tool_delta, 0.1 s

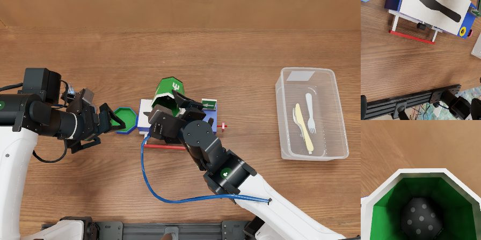R -36 592 263, -49 28 83, 54 -65 54, 72. L -186 609 193, 57 82 10, 78 -57 25, 93. Camera 861, -1 94 35, 100 1 0

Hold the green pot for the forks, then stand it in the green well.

R479468484498494496459 L499520514491493492499
